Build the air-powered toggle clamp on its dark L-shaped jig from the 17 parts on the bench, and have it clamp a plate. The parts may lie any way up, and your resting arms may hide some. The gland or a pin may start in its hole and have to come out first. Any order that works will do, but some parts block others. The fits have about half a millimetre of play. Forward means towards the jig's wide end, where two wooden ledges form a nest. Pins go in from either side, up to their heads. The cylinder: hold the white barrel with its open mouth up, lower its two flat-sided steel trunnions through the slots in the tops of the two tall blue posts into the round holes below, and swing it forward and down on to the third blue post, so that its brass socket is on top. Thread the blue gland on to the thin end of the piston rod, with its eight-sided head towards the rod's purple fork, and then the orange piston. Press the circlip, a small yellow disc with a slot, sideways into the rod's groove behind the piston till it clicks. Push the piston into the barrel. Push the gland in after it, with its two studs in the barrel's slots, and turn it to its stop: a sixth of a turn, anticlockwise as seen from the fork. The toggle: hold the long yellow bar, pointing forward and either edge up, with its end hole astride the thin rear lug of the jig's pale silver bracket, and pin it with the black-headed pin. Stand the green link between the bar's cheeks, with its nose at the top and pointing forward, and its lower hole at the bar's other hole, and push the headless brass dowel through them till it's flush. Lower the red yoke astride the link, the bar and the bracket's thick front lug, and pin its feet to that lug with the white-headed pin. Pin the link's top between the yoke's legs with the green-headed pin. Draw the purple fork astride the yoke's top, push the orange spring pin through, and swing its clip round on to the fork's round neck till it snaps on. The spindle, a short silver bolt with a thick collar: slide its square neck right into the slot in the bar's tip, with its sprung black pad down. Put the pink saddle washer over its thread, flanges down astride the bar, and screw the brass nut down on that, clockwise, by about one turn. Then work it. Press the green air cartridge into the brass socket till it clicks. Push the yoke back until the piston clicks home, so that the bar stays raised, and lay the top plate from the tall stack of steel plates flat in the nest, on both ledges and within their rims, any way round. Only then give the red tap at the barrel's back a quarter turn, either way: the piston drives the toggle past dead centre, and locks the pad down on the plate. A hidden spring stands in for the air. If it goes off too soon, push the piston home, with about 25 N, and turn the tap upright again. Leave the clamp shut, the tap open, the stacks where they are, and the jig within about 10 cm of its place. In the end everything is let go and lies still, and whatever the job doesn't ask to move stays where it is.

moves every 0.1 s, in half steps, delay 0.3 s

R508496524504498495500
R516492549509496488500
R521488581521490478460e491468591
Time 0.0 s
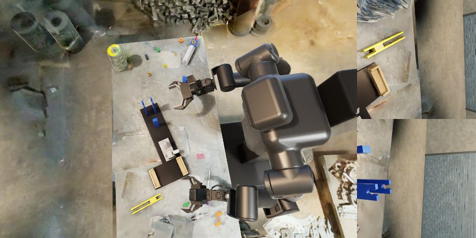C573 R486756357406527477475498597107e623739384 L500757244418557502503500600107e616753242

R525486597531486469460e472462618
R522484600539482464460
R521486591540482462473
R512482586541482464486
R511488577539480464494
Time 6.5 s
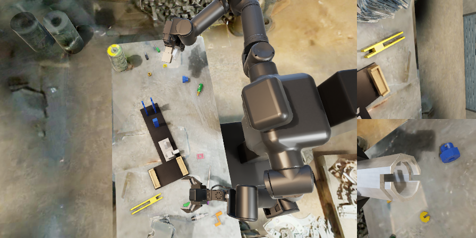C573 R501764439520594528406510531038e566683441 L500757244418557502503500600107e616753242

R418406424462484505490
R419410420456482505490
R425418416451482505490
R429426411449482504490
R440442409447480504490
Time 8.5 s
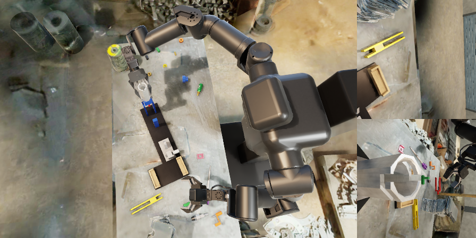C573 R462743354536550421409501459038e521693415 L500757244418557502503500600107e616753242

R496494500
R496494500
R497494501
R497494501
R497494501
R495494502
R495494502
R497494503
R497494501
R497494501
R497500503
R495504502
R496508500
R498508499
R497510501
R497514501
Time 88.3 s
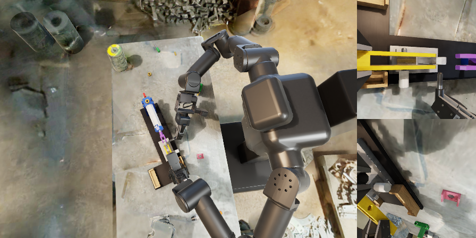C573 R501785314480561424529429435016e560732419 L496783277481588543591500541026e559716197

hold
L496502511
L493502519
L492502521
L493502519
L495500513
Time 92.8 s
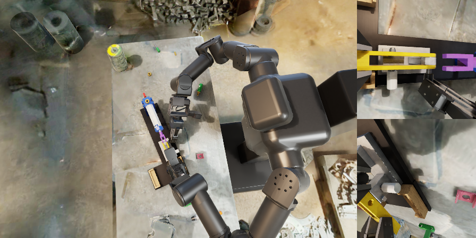C573 R494786309483563424529430435016e552735413 L494783282481588543591500541026e556719200

hold
R496500500
R492498499501496498490
R489498496
R485500494
R487500495
R487500495
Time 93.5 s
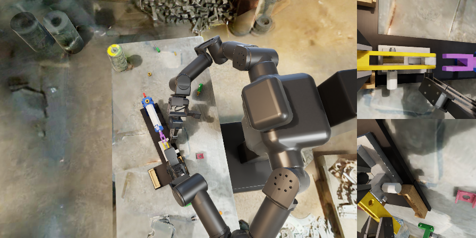C573 R493785309484563424529430435016e551734412 L494783282480588543591500541026e556719200

R491500496
R493500497
R493500497
R493500497
R493500497
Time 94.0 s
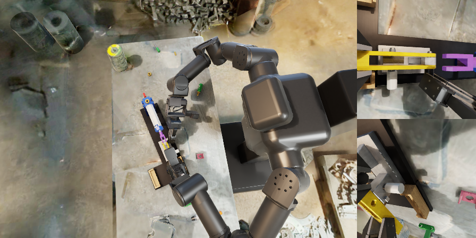C573 R491785309485563424530430435016e549735411 L494783282480588543591500541027e556719200

R493500497
R493500497
R493500497
R493500497
R493500497
R493500497
R493500497
R493500497
R493500497499502502514 L500502500502500501500
R493500497499502502510 L500506500504500501500
R496500499500502500508 L500506500504500501514
L500504500502500501509
L501504498500500500505
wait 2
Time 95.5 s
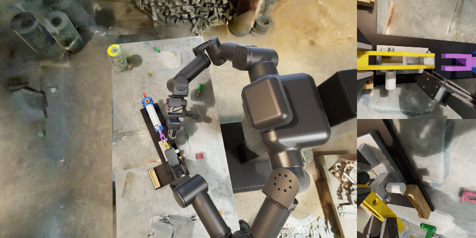C573 R491785308485563424530430436025e549735411 L494783282480587545591500541030e557719200

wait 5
R522500510 L504480489
R546500520 L510458480
R555502540 L509442471
R553500552501502498500 L512440468499498502500
R547498586504510495500 L524444449498482499492
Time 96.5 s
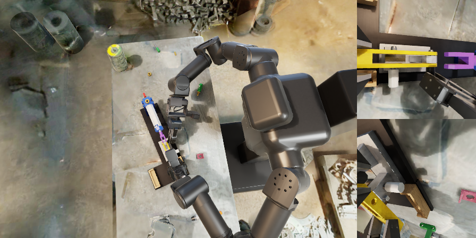C573 R492785309484563424529429435025e550735411 L495783281481587545591499541036e557718199

R546496611505512491500 L534446434497468497492
R539494628511518489500 L534460438498462495494
R534490630511522487500 L527468450497462497500
R531490621511522487500 L526478459498462495500
R525492610514522486500 L521482461498460495500e531474480
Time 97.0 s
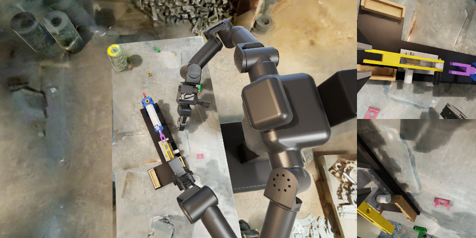C573 R504785326482565426523429433025e562723427 L501770270477588541585498552030e565712192

R524488607513524482500e383262481 L522488459497454492500e535462475
R523488614517524479500 L527492457495450492500
R519490631523530474500 L528500459497446490500
R500478637520540475500 L533504463497446490500
R485474635520544475500 L533510463495446490500
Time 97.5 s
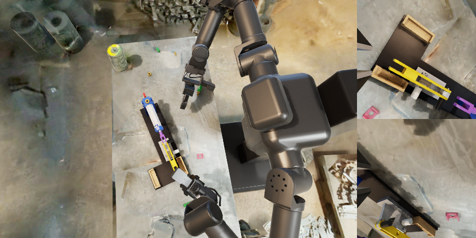C573 R508779359473574438493434425025e555673437 L509763258467591526555496583028e575707186

R481474636521546474500 L534514466496446488500
R474476636523546474500 L533522463498446489500
R472480635523546474500 L533528463497446490500
R471488634520544475500 L535538460495450490500
R468494635520544475500 L533544457498456489500
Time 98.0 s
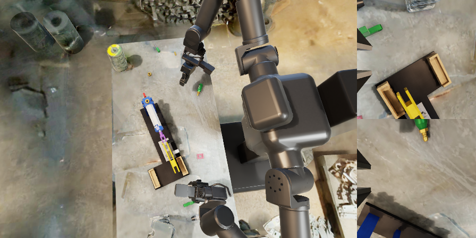C573 R507775393475589463448455427025e550648428 L515765247466594506505496600028e585700182

R468504635519542477500 L528548455499466491500
R468510631517538479500 L523550457498474493500
R475526627514536480500 L512546475498488495500
R475534627513532483500 L500538489
R481542617509524486500 L497520501
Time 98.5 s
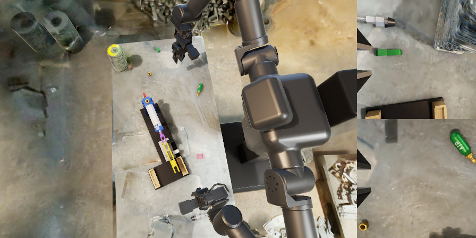C573 R500774428487598488415483451025e547647427 L521775236474596492465498594028e591696181

R485548608508518490500 L499506502
R492546578504512495500
R496540556503508497500
R498532527
R502530507
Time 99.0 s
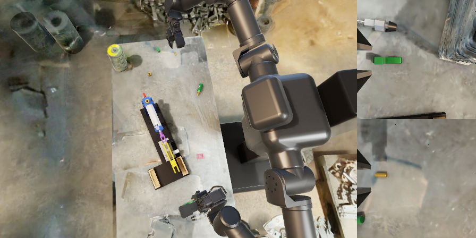C573 R495783458499600499404499472025e544666433 L522781233475596490462500592028e591698181

R501518496
R501506496
R497500497
R497500497
hold
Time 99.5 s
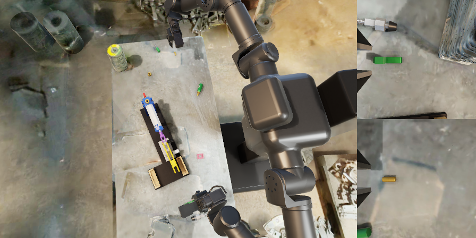C573 R495790464501600501403501474025e543676433 L522781233476596490462500593028e591698182

hold
R497500497
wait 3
R498516499 L494526498
R498534499 L489550496
R504548500 L491560496
R504552500 L491558496
R506546500 L493546497
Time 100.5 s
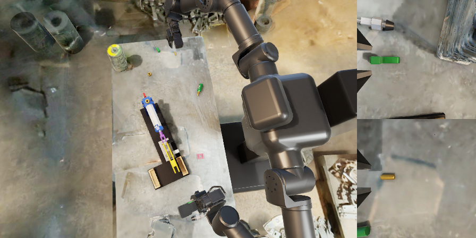C573 R494792463500600500403500474025e542678433 L520784233475596490462500593028e591700182

R506538500 L496534499
R506530502 L498518499
R504526501 L502508501
R502514501
R503504499
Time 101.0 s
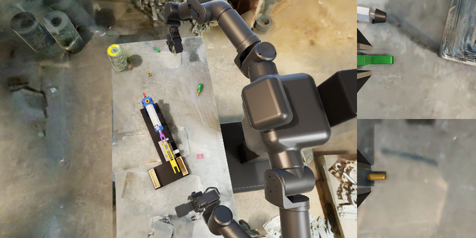C573 R494802463500600500403500474025e537686430 L518795232475596490462500592028e589708184

R499500497499498502475 L502502501500498500472
R500500500499498502475 L502502501500498500472
R504500501500500500486 L502500501500500500483
R504500501501500498491 L502500501500500500487
R504500501501500498491 L502500501500500500486
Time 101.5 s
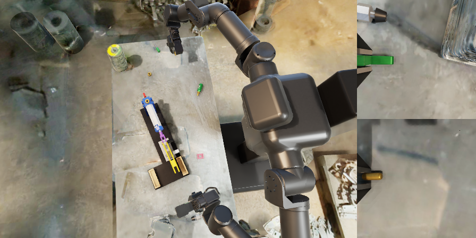C573 R494805463500600500404500474015e536689429 L518795232475596490462500592016e589708185

R501500503501500498491 L502500501500500500486
hold
hold
hold
hold
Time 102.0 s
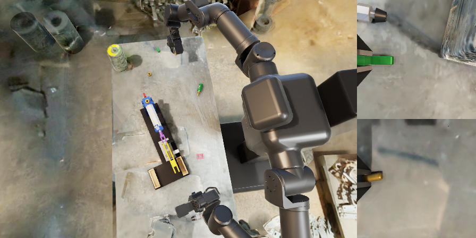C573 R495805463500600500404500474010e536689429 L518795232475596490461500592014e589708185

R501482498 L500474500
R501464498 L500450500
R488450491496506505491 L484424515508494501490
R480446480493512506491 L476414534516488497490
R476450440486526508491 L466406549529478492490
R473458402477540509491 L460404560541470488490
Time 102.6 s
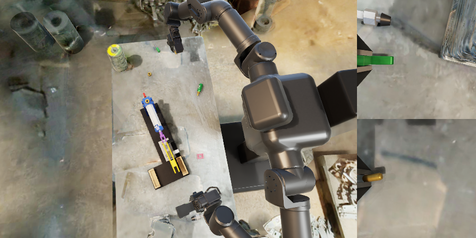C573 R495800463501600500403501474010e538685431 L519789233477597491460499592014e589705184

R484476368469544508491 L458418555545466487490
R496492359469542503491 L463434548546466485490
R510500356468542499491 L467448543546466485490
R513502359470542499491 L469454542546466485490
R518498361473542498491 L475466533539470487490
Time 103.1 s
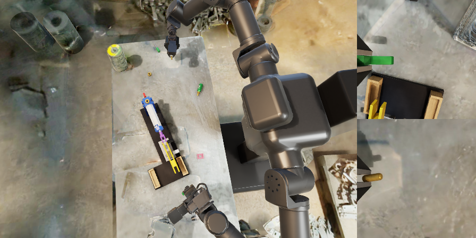C573 R490791446494599487400494501010e549675436 L514770246488598516441480578014e586704183

R520494362473542498491 L479476526532474489490
R522490363474544496491 L480478531537470486490e528618549
R526488364474546495491 L480480537545466483490
R531486362478546491491 L477484538552462481490e539648594
R536486364481546488491 L476484536550462481490e530624601
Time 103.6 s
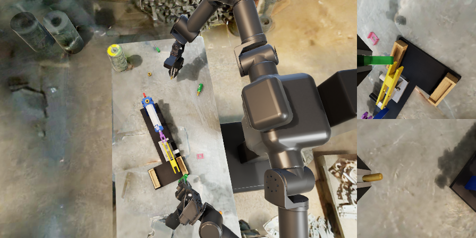C573 R493791406482592464412502547010e553671437 L507759258492585552418465544014e586709186

R536484366484538485491 L474488539551462483490
R536486372487532484491 L476494542549464482490
R530486381491524484491 L475502544549464482490e523576615
R531488390492518482491 L472506547549464482490e523566624
R516482378493514485491e507660453 L471518549548466482490
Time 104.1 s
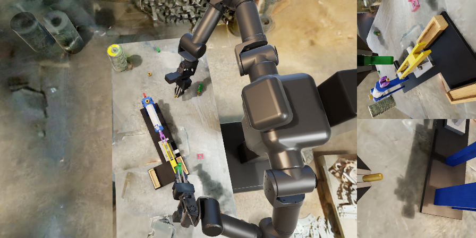C573 R501789377475588459438517576010e557677439 L502755268484560578405469504014e593740206

R518488374501508481491 L470524551545470483490
R511492365503500480491 L476538547533478487490e513526597
R501494368508494479491 L477548543523484490490e507518582
R490494363512490481491 L486544525513490494490
R480496360515490482491 L497540507
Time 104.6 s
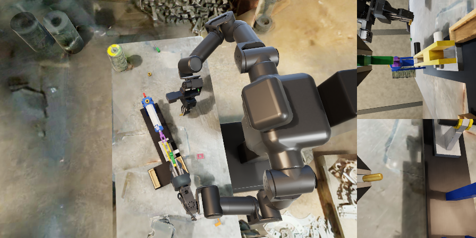C573 R510788349485591463457528586010e563716432 L495758280465528589406491466014e599754234

R478492366513492483491 L498522499
R479488374509496486491 L498508499
R480488400508500490491e420480416
R484488419505500491491e432468438
R471494457
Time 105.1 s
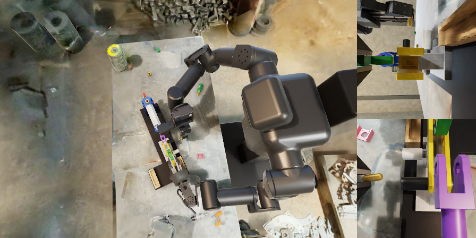C573 R508787313506596474459526587010e538735399 L493768286459521589409500459014e600756245

R469498475
R480500490e477478493
R494498493e484482503
hold
hold
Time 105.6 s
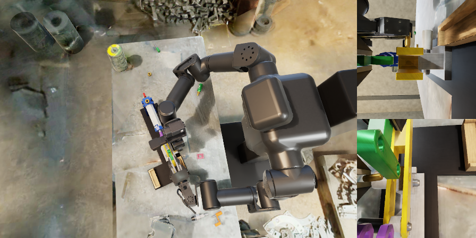C573 R502785298511597477461526588010e525731385 L492768286459521589409499459014e600756245

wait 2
L501506498
L501514498501498498490
L501520498
L502524501
L502516501
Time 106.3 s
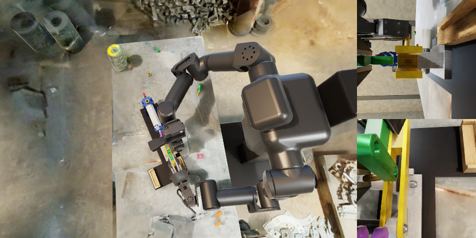C573 R502785298511597477461525588010e523729385 L492769286459520589409499458014e600756245

L502508501
L502506501
L502506501
L502506501
L504506501
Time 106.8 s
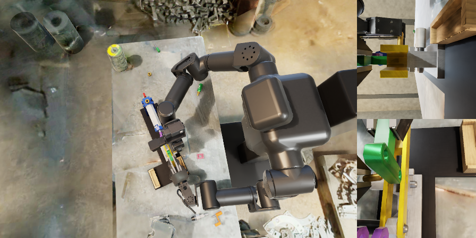C573 R502785298511597477460525588010e523729385 L492771285458520589409499458014e600756245

L504506501
L502506501
L502506501
L502506501
L502506501
L502506501
L502506501
L502502501
L504500501
L504496501497500497490
L504494501
L502494501
L500494500
L500494500
L502494501
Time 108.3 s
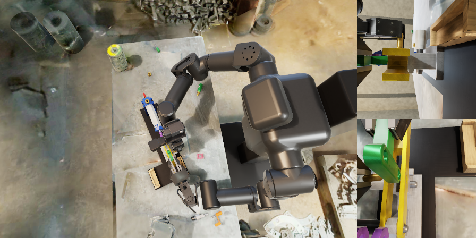C573 R502785298511597477460525588010e523729385 L492771285458522588410501457014e600756245

L502494501
L500496500
L500496500
L500496500
L499494502
L499494502
L500494500
L500494500
L500494500
L500496500
L500498500
L498500499
L498500499504500501490
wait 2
L500496500
L502496501
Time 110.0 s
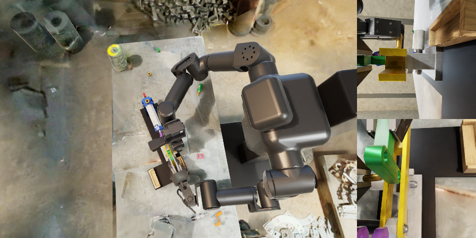C573 R502785298511597477460525588010e523729385 L492772286459521588410501457014e600756245

L500502500
L500504500
hold
hold
hold
